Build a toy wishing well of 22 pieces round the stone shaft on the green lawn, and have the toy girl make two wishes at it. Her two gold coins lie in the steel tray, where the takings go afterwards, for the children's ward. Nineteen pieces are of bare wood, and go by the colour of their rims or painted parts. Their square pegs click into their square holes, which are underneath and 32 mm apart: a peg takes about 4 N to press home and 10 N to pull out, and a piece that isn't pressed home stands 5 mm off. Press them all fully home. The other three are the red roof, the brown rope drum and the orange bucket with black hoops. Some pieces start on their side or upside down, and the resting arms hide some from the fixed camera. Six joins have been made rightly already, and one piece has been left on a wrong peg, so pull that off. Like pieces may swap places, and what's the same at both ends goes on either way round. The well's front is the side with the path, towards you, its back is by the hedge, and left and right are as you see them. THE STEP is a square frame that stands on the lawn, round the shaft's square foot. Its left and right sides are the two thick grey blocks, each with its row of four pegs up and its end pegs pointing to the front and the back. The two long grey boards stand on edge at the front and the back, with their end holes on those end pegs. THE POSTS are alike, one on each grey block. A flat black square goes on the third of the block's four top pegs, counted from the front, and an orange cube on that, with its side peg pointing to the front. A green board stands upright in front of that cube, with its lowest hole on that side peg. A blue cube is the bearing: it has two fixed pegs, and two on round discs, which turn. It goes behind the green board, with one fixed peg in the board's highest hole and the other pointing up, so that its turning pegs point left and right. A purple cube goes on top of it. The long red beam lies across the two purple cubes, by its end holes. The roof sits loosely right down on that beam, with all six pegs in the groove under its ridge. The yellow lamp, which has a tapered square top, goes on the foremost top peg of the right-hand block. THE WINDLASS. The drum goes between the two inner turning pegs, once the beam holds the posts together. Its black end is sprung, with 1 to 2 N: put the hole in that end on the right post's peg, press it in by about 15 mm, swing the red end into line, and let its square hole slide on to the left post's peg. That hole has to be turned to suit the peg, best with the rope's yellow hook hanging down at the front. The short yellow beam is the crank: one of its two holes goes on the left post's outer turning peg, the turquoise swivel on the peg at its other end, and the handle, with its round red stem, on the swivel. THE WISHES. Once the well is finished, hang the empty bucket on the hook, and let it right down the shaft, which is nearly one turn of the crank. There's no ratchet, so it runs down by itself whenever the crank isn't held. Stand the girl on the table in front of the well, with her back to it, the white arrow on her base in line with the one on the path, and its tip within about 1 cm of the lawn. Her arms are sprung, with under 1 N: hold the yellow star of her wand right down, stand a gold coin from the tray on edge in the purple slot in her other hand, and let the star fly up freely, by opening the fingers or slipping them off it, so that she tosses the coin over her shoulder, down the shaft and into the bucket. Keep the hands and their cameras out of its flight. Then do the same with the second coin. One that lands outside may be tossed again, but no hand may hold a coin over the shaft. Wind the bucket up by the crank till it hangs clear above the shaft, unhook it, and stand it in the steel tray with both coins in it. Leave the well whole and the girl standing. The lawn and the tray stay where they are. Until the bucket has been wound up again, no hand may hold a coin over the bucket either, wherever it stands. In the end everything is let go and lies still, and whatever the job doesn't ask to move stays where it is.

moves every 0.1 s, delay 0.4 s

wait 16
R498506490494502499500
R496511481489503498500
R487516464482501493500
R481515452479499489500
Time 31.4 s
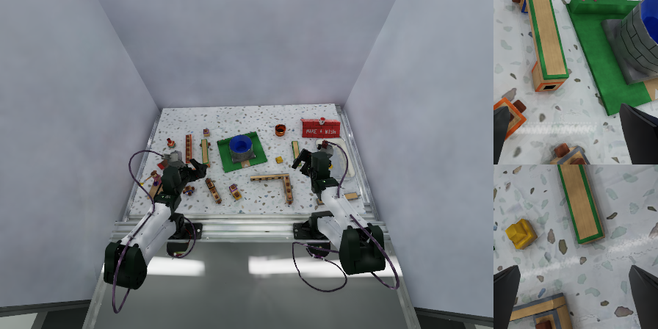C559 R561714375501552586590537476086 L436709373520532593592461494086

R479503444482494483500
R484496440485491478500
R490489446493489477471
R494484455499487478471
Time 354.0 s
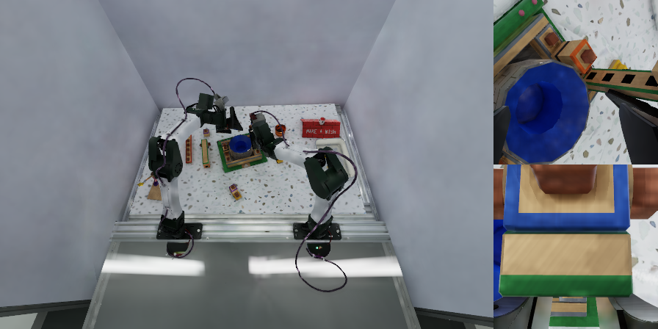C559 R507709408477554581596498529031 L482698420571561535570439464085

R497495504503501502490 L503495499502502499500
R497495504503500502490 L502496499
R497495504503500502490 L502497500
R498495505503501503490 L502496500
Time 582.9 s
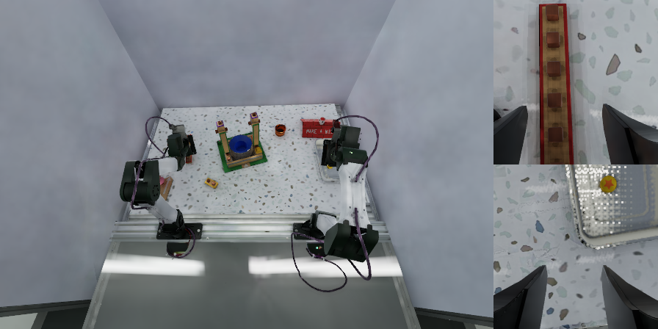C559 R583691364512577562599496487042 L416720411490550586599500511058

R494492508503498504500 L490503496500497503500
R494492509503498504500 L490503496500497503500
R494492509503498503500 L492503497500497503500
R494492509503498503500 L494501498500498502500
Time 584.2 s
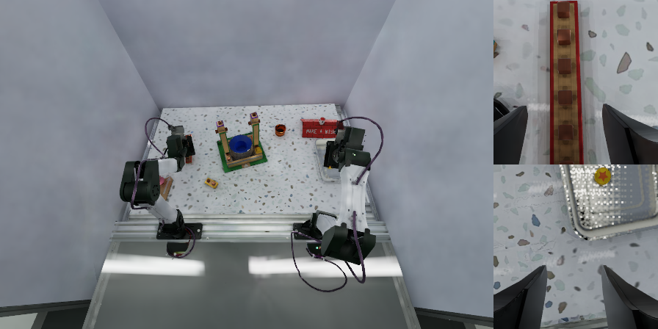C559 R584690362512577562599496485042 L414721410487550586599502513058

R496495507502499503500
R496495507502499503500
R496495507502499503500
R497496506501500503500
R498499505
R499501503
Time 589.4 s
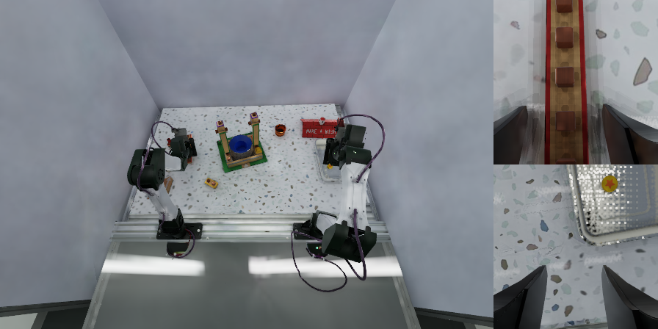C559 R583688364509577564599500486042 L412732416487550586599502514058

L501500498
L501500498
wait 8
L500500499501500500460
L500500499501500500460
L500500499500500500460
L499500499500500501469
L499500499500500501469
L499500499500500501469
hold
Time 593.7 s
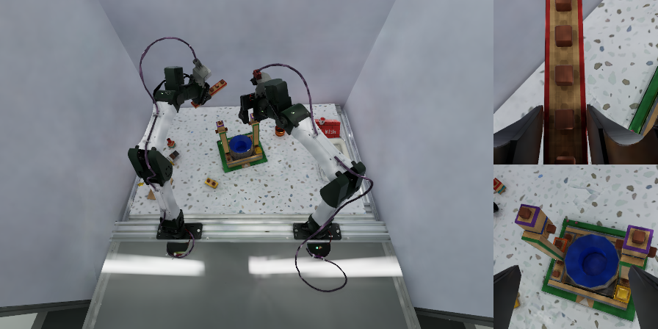C559 R498652400443539572581519555085 L457659435558544569566526429032

R503499505501503500500 L538513473493521494490
R503499505501503500500 L522521490494513496490
R504499505501503500500 L512529499494507498490
R504499505501503500500 L508526503495505499490
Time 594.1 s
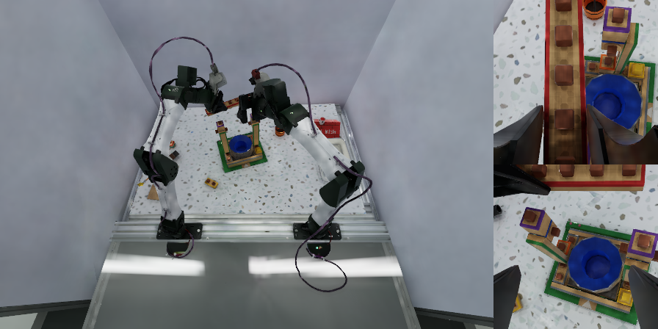C559 R497651400442539572581520555085 L476658416577550539540511409032

R503499505501503500500 L507516504497504499490
R503499505501503500500 L507504504500504498490
R504499505501503500500 L507501503501504497490
R503499505501503500500 L507500503501504497490
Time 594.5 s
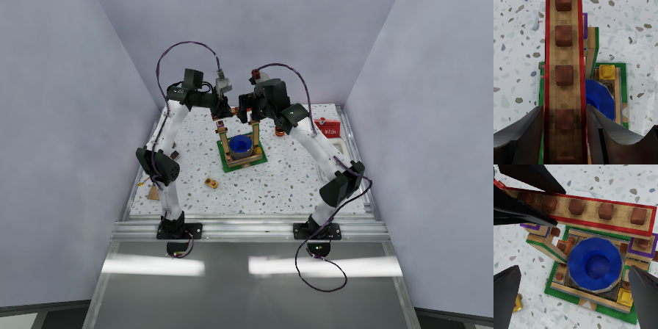C559 R497651400442539572581520555085 L481663412581551528531504405032

R503499505501503500500 L507500503501504497490
R503499505501503500500 L507501502500504497490
R503499505501503500500 L507501502500504497490
R503499505501503500500 L507501501500504497490
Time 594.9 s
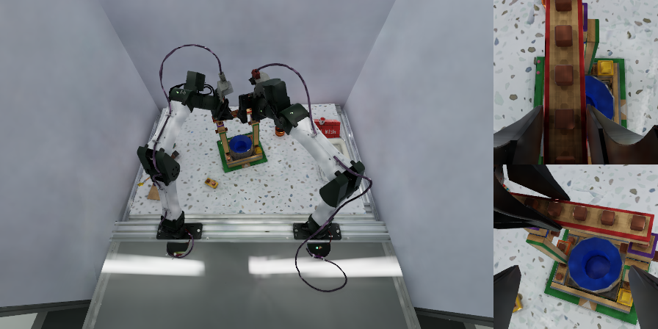C559 R497651400442539572581520555085 L481665412581552527530503405032

R503499505501503500500 L507501501500504497490
R503499504 L506501501500504497490
R502499503 L506502501500504497490
R502499502 L506502501500504497490
R501499502 L507502501500504498490
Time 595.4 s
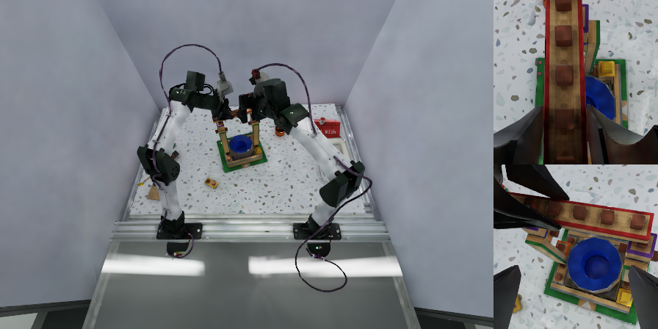C559 R497651400443538572582520554085 L481665412581551528530504405032

R501499502 L507501500500504498490
R501499502 L506501500500504497490
R501499502 L506501501500503497490
R501499502 L506501501500503497490
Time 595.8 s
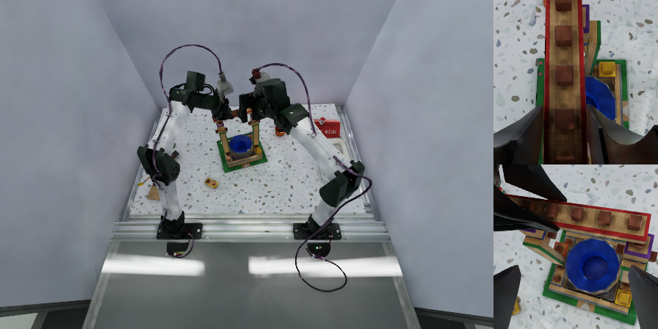C559 R498651401444538573582519553085 L481665412581551528530504405032

R501499502 L506500500500503497490
R501499501 L506498500500503497490
R501499501 L506498499500503497490
L506498499499503498490
L506498499500503497490
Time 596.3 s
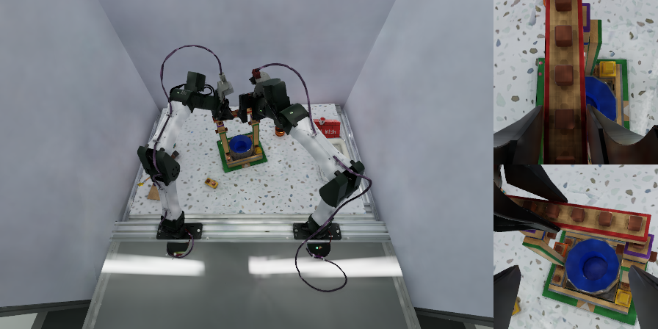C559 R498651401444538573582519553085 L481666413581551528530504405032

L506498499499503497490
L506498499499503497490
L506498499499503498490
L506498499499503498490
L506498499499503497490
L506498499499503497490
L505498499499503497490
L506498499499503498490
L506498499499503498490
L506498499499503497490
L506497499499503497490
L506498499499503498490
L511495496499506496490
L516493493498508495490
L518492493498509495490
L519492494499509495490
L516495493499507496490
L511498492499506497490
L508499494499505497490
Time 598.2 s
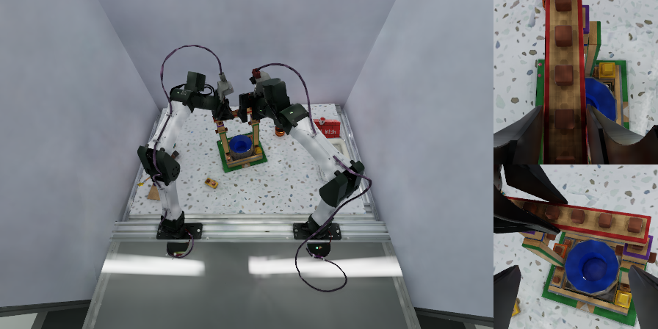C559 R498651401444538574583519553085 L482665413582550527529504404032

L505499496498504498490
L505499496499504498490
L506499496499504498490
L506499496499504497490
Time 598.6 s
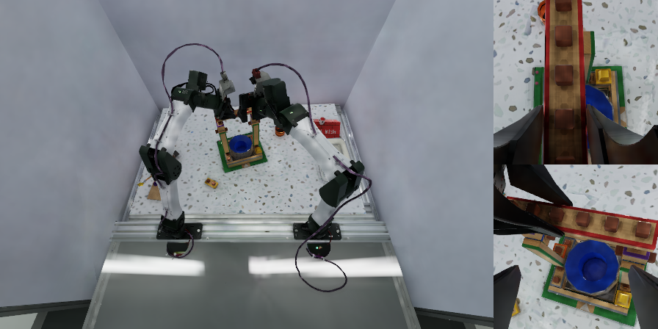C559 R498651401444538574583519553085 L484665412583549525527503404032

L506499496499504497490
L506499496499504497490
L506498496499504497490
L506497496499504497490
L505498497499503498490
L505498498500503498490
L504498498500503498490
L504498498499503498490
L504498498500502498490
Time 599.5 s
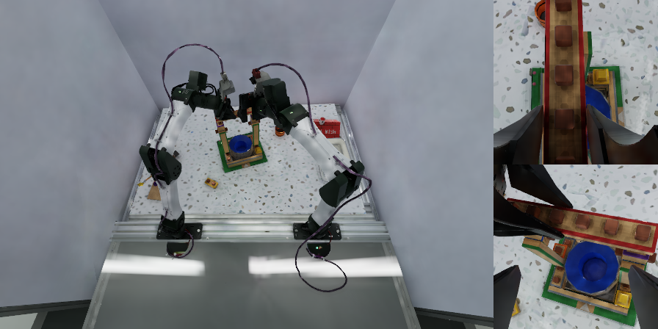C559 R498651401444538574583519553085 L484665412584549524526503403032

L504498498
L504498498
L504497498
L504496498
L504496498
L504497498
L503497498
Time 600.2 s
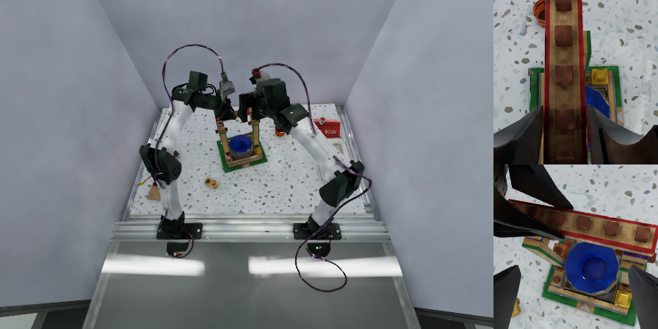C559 R498651401444538574583519553085 L484665411584549523526502403032

L503498498
L503498498
L503498498
L503498498
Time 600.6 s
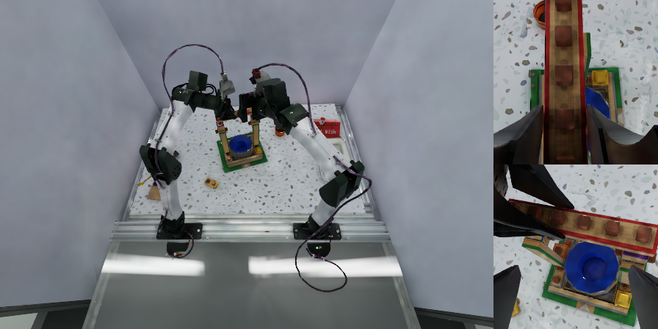C559 R498651401444538574583519553085 L484665412584548523525502403032

L503498498
L503498498
L503498498
L503498498
L502498498
L502498498
L502499499
hold
L499504503500499501490
L497509507500497503490
L497509506500497503490
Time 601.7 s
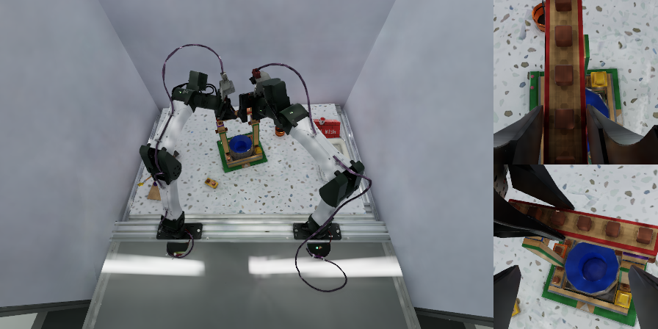C559 R498651401444538574583519553085 L485665411585548523524502403032

L497509504499498502490
L497511504498498503490
L497511504498498503490
L497512504498498503490
L497513504498498503490
L497515504497498503490
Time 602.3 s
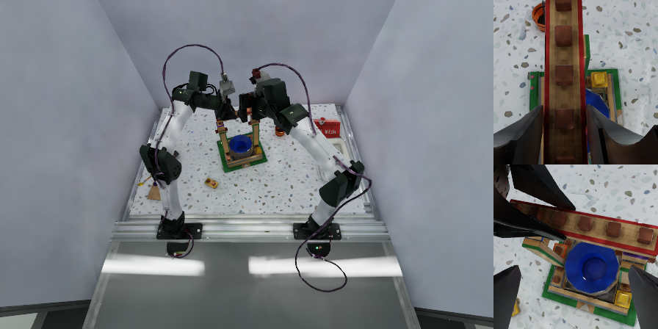C559 R498651401444538574583519553085 L485665411585548522524502403032

L497516504497498503490
L497516504497498503490
L497517505497498503490
L497518505496497503490
L497519505496497504490
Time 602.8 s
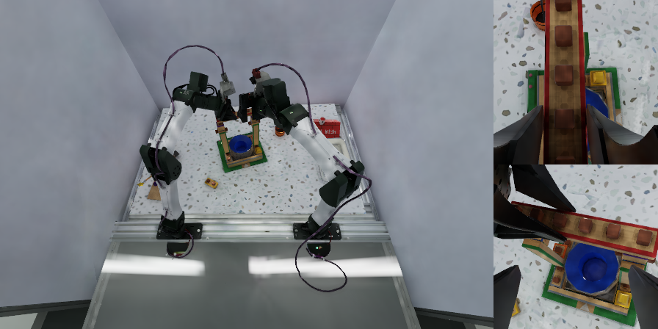C559 R498651401444538574583519553085 L485666411585548522524501403032

L496522505495497505490
L494525504493496506490
L494525504493496506490
L494525504493496505490
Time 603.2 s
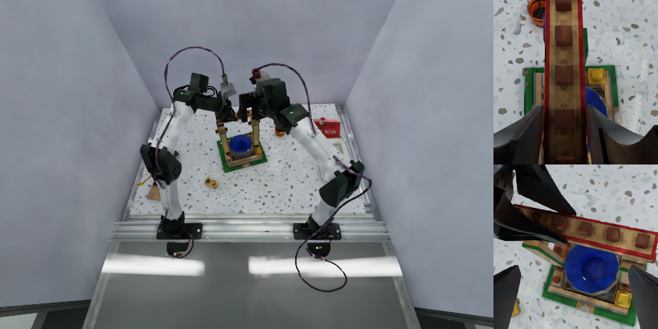C559 R498651401444538574583519553085 L485668411585549521524500403032

L494525504493497505490
L494525504494497506490
L494525504493497506490
L494525504493496505490
L494525504493496505490
L494525504493496506490
L494525503493497506490
L494525503493497506490
L494525503493496506490
L494525503493496506490
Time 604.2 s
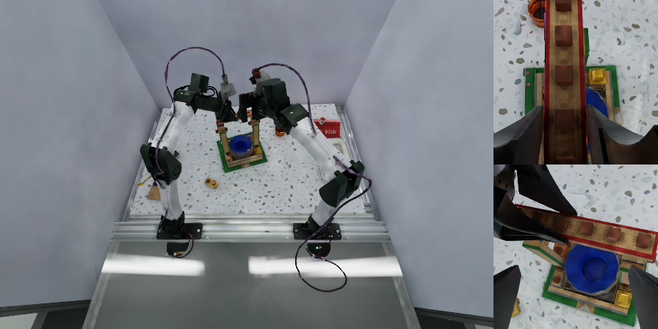C559 R498651401444538574583519553085 L485668411585549521524500403032

L494525503493496506490
L494525503493496506490
L494525503493497506490
L495524503493497505490
L495523502493497505490
L494524502493497505490
L493525502493497505490
L492526502493497505490
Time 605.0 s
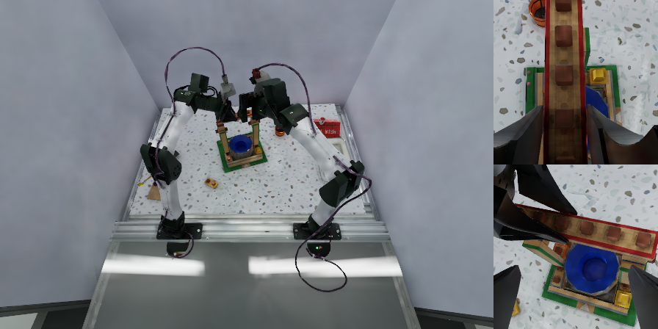C559 R498651401444538574583519553085 L485668412584549522525500403032

L491526502492497505490
L490526501492497506490
L490526501492497506490
L491526500492498506490
L490526500492498506490
L490526500492498506490
L491526500492498506490
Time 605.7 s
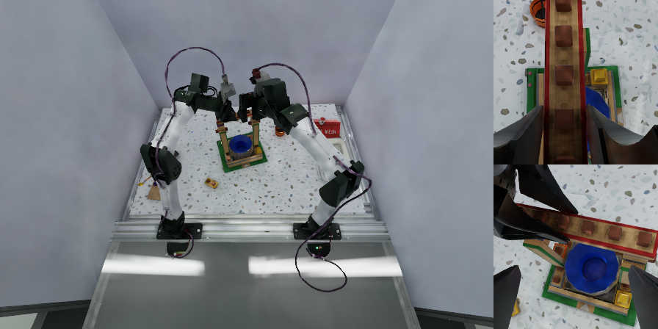C559 R498651401444538574583519553085 L485668412585549522525501403032

L490526500492498506490
L490526500492498506490
L490526500492498506490
L490526500492498506490
L490526500492498506490
L490526500492498506490
L490526500492498506490
L490526500492498506490
L490526500492498506490
L490526500492498506490
L490526500492498506490
L490526500492498506490
L495508500495499503490
L500490499498501500490
L500489502
L499489504501500500490
L496492502502499500490
L493494499503498501490
L493490499503498501490
L492486499504497501490
L492490498503497501490
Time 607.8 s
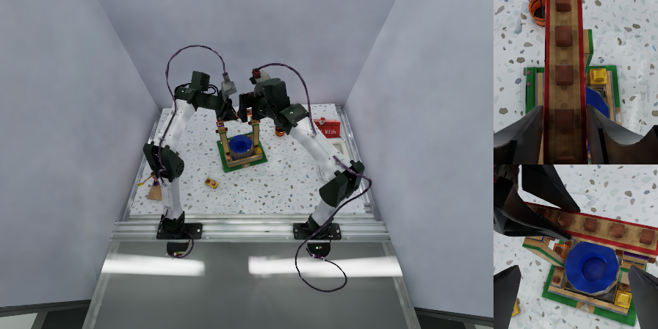C559 R498651401444538574583519553085 L485668413584550521525498403032

L492494498502497501490
L493493497502498501490
L494493497
L494493497
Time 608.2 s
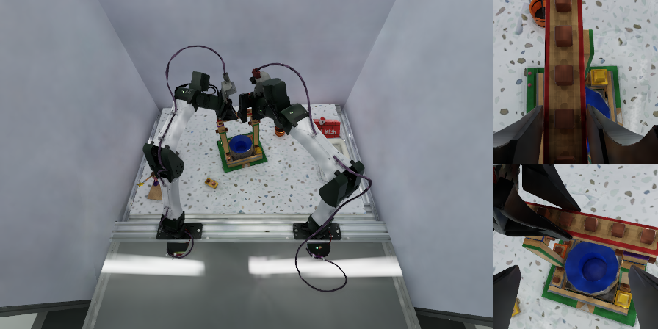C559 R498651401444538574583519553085 L485668413584550521525499403032

L493493498
L493493498501498502490
L493493498
L493493498
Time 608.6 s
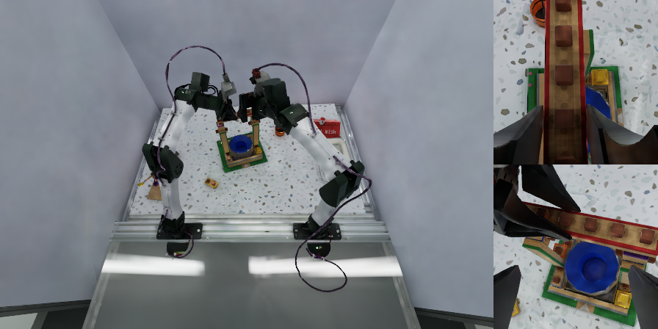C559 R498651401444538574583519553085 L485668413584549521525500403032

L492493498501498502490
L493493498501498501490
L493493498
L494493497
L494493497
L495493497
L494493497
L495493497
L495493497
L495493497
L494493497
L494493497
L495493497
L495493497
L495493497
L494493497
L494493497
L494493497
L495493497
L495493497
L495493497
L495493497
L495493497
L495493497
L494493497
L494493497
L495493497
L496493497
L496493497
L496493497
L496490497500499502490
L496486497499499502490
L497484501501499501490
L500488508504499499490
L500499507504499499490
L499504505505499500490
L498503502504499499490
L498491499507499498490
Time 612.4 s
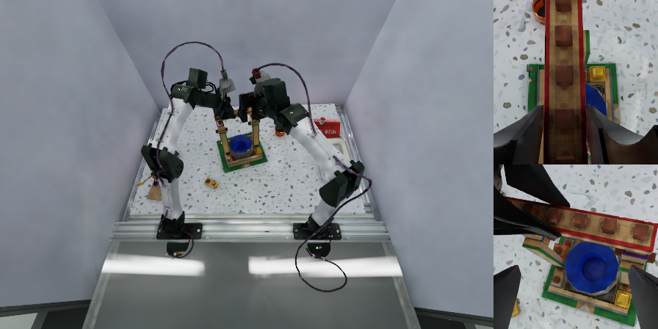C559 R498651401444538574583519553085 L483663411583551523527501404032

L498485499507499498490
L500487500506500498490
L502491504505501497490
L504494504504501497490
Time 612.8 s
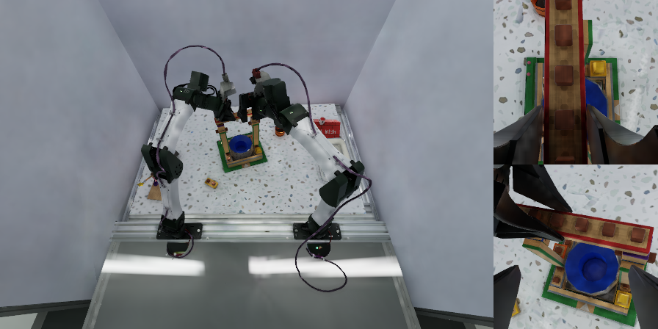C559 R498651401444538574583519553085 L483668411582553523528499404032

L504494504504501497490
L504493504504501497490
L503493504504501497490
L503493504504501497490
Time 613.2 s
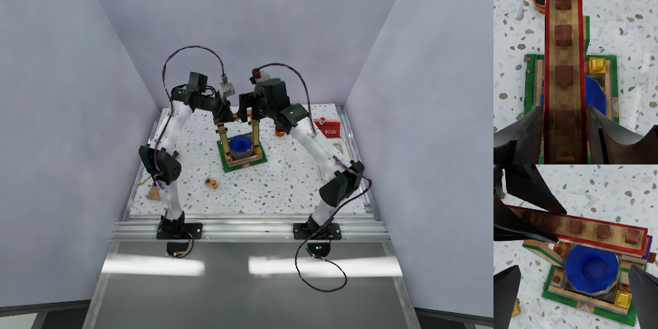C559 R498651401444538574583519553085 L482667410581554524528500404032

L503493504504501497490
L503493504504501497490
L503492503504501497490
L503492503504501497490
L503492502503501497490
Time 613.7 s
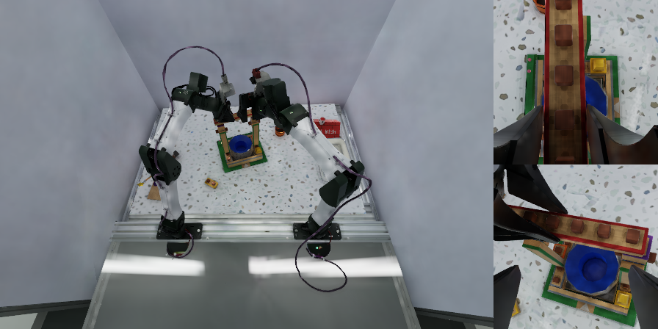C559 R498651401444538574583519553085 L482668410581554524528500404032

L502492501503501497490
L502492501503501497490
L502492501503501497490
L503492500502501498490
